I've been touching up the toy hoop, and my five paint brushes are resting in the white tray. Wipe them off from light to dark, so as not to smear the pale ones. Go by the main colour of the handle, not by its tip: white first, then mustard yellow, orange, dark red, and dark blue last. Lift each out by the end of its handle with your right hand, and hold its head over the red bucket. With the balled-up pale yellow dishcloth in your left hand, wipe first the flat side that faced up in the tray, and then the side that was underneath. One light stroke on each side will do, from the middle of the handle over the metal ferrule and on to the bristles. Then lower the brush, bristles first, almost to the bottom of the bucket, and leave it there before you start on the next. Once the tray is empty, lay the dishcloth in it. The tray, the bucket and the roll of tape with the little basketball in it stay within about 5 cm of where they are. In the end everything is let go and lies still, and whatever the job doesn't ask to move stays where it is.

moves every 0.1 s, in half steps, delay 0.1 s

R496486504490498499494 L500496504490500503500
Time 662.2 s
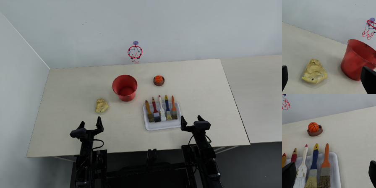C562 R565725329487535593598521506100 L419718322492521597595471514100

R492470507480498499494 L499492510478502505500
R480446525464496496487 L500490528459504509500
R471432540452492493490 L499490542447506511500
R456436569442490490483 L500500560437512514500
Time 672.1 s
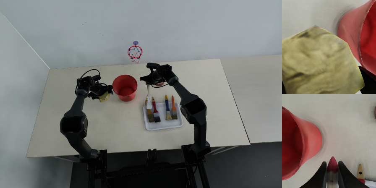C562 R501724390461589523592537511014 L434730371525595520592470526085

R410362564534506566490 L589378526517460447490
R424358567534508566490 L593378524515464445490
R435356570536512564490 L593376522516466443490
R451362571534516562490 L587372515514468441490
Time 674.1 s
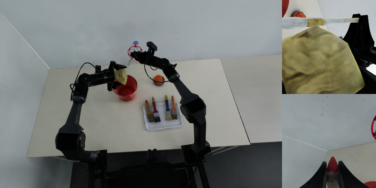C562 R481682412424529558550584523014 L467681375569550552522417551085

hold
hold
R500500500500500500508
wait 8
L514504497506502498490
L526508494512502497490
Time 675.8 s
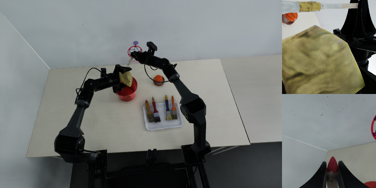C562 R481682412424529558550584523014 L476684373572540556519410540085

L544562531512500499490
L532566536
R500500500498498500500 L506554534500500504490
R502500498498496500500 L484544533502502506490
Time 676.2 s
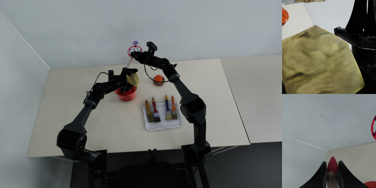C562 R481682412424529558550584523014 L483690376573534559517407532085

R504502494498488502500 L479536523505506510490
R505506490496480504500 L481530515507508514490
R503504488496474506500 L488524507509510517490
R503502484498472506500 L483526509511508519490
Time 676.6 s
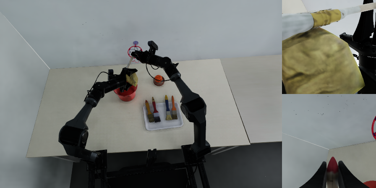C562 R482682413422529555548585523014 L481694380573535559521407529085

R503500482500470504500 L481528511513506521490
R501500480500470504500 L483528511513506523490
R501500478500470502500 L483528509513506521490
R502502476500470502500 L483530509513506521490
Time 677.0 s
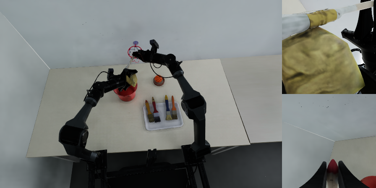C562 R483682413414526543541587528014 L480695380573537558531407520085

R500502476500472502500 L485528509511506519490
R498504476500472500500 L486530507509504519490
R495504478500478500500 L495526492505502512490
R495504480500484500500 L505520476501500510490
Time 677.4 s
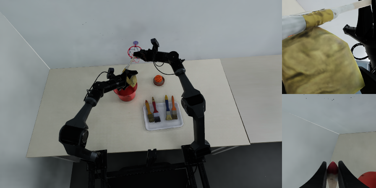C562 R484682412409525534536587533014 L480696380572538558538409513085

R495502482500490500500 L501496458500498506490
R497498486500494500500 L491468445
R497496490 L471448448494498506490
R497496490 L453442457488496507490
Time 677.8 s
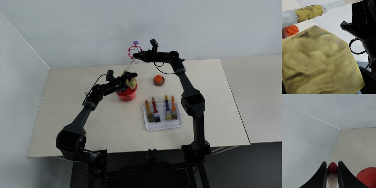C562 R484683410408525530535587534014 L479693375570539560540409512085

R499496492 L447460475475494510490
R498496494 L444476491469490514490
R498498496 L454494497471490514490
R500496498 L460504499473490512490
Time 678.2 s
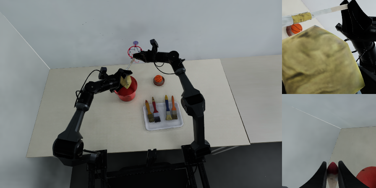C562 R484683410408525529535587534014 L473684371567546558543412521085

R500498498 L474514500481494509490
L486520501486498505490
L492522503492500503490
L496522504494500504490
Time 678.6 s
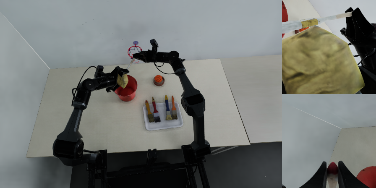C562 R484683410408525529534587534014 L468681370562553557545416530085

L496520504494500504490
L496520504494500504490
L496516504
L498510502
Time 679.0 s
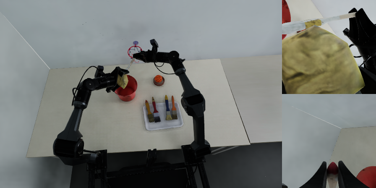C562 R484683410408525529534587534014 L468683371562555556546417532085

L498504502
hold
hold
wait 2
R500500500500500500490
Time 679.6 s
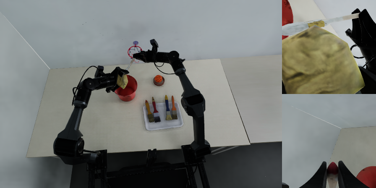C562 R484683410408525529534587534014 L468684371562556555546417533085

hold
hold
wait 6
L535504512508502497490
L570506526514502495490
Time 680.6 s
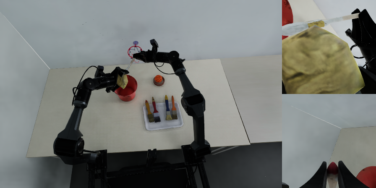C562 R484683410408525529534587534014 L468684371562556555546417532085

L593512546520502493490
L597516556522502493490
L584520573524502494490
L573518585527502492490
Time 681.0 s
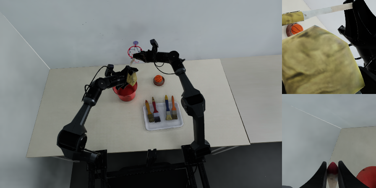C562 R484683410408525529534587534014 L482687378564549559545414524085

L559512578520502493490
L548508567512500497490
L521498549508500499490
L496492538
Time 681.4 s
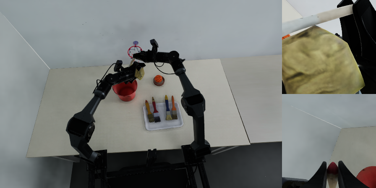C562 R484683410408525529534587534014 L491692391566543561542411516085

L483496517
L476502502
L467510490
L457518479
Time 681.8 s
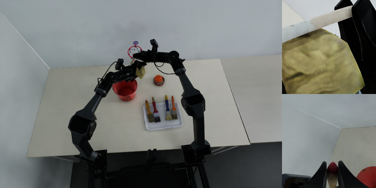C562 R484683410408525529534587534014 L492693392568542560543411514085

L452520473502494500490
L450516473504492500490
L450512471506492498490
L450514473506492500490
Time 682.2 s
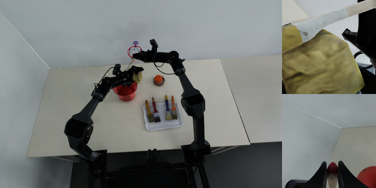C562 R483682409407525528534587535014 L487697386569543559543411515085

R504500502 L447518475504492500490
R504500502 L445520477504492500490
R504500502 L445520475504492500490
L445522475504490500490
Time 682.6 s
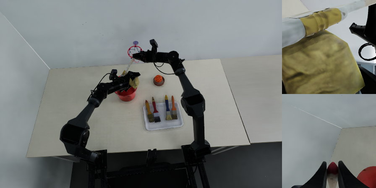C562 R483682409407525528534587535014 L483700380569542559542410514085

L443522476504490500490
L443522476504490500490
L458514463502492502490
L473506448502490502490
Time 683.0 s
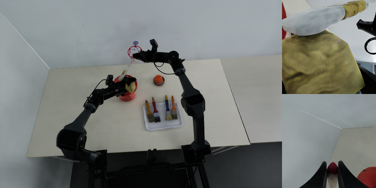C562 R484682410408525529534587534014 L477705373569541559542410513085

L482500463502492502490
R494502496 L491496479
R492502496 L501496490
R492502498 L502496492
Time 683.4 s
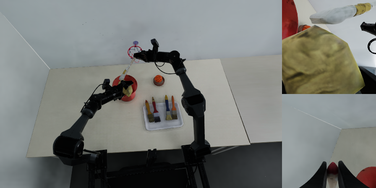C562 R485682410408525529534587534014 L473706369565542563542411515085

R492502498 L502496492
R494502498 L502496492
R496502498 L502498496
hold
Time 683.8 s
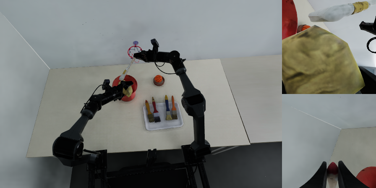C562 R485682410408525529534587534014 L473705368566541563542411515085

hold
hold
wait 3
L498458498
L494414498
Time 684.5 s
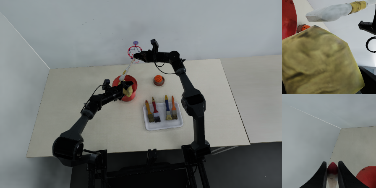C562 R484683410408525529535587534014 L473705368566541563542411515085

L483388517
L472388534
L456420563
L444454587
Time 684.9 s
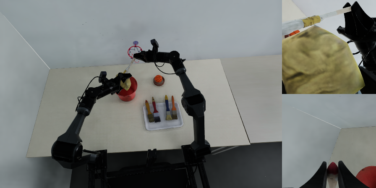C562 R484683410408525529535587534014 L472689371566539564542410512085

L439482604494500500490
L437490610494500500490
L455500613
L473510615
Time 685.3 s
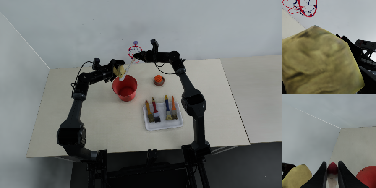C562 R485683410408525529535587534014 L462681389567539564541410513085

L511534605
L542552595
L555554576
L554548564
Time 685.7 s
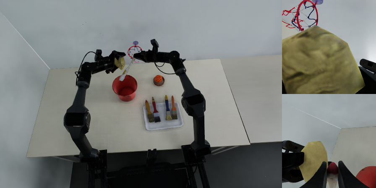C562 R485683410408525529535587534014 L464687406567540562541410514085

L542526533
L534508508
L515504491
L505510480
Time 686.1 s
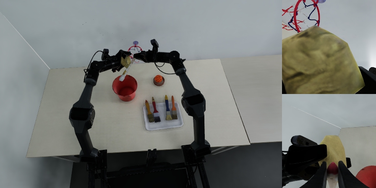C562 R484683409408525528535587534014 L470692411566541563541410515085

L496516466
R500498506 L489520459
R500498506 L481524455
R501496508 L479524453
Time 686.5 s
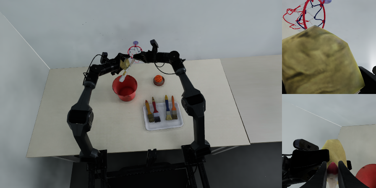C562 R484683409407526527534587535014 L468694408564541565541410516085

R501496508 L481524453
R501498508 L481522453
R503498508 L483522451500506500490
R503498508 L483522449500506500490
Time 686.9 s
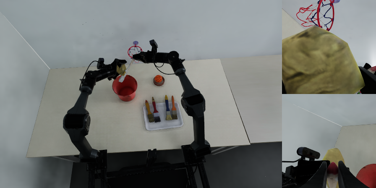C562 R483683408407526527534587535014 L463699402564541565541410516085

R504498506 L483522449500508500490
R502500504 L483524449500508498490
R502504504 L485524449500508498490
R502504502 L485524447500508498490
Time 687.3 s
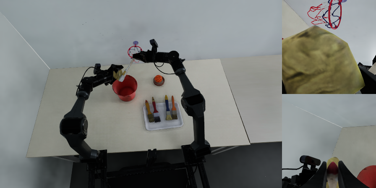C562 R483682409407525528534587535014 L457703394563542566542411517085

R502504502 L468514462500508498490
R502504502 L451506475500508498490
R502504500 L465498486500508498490
R500504496 L481498491
